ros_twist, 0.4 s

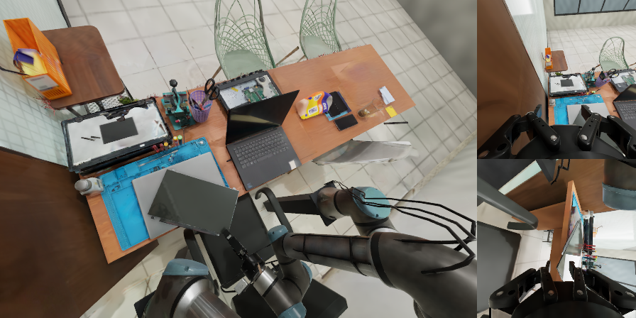R 124 117 34, 84 22 -50, 49 12 86, 46. L 380 429 462, 56 -3 -83, -9 -100 -3, 88. Camera 268 168 716, 16 -32 -93, -44 -87 22

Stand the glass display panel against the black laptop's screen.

right_twist: {linear: {x: 0.093, y: -0.067, z: -0.006}, angular: {x: 0.00, y: 0.00, z: 0.33}}
right_gripper: {position: 0.046}
left_twist: {linear: {x: 0.000, y: 0.000, z: 0.000}, angular: {x: 0.00, y: 0.00, z: 0.00}}
left_gripper: {position: 0.088}
